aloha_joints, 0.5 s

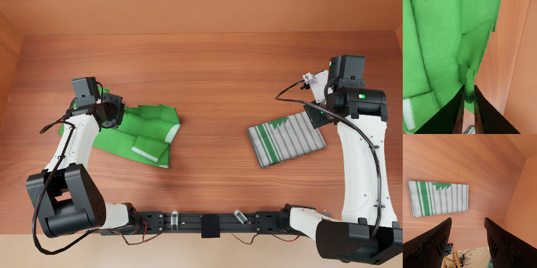R joints -6 80 81 -69 14 -30, 299 -322 240, 34 -28 -90, 29 -88 38, 58. L joints 12 91 57 -28 14 -64, 372 295 107, 51 -12 -85, 82 -24 52, 11. Camera 12 12 890, 32 1 -95, 0 -100 -1
[0.209, 1.589, 0.993, -0.487, 0.238, -1.123, 0.13, -0.105, 1.393, 1.407, -1.202, 0.237, -0.525, 0.64]

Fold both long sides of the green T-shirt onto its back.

[0.331, 1.511, 0.588, -0.016, 0.430, -1.067, 0.00, -0.105, 1.393, 1.407, -1.202, 0.237, -0.525, 0.64]
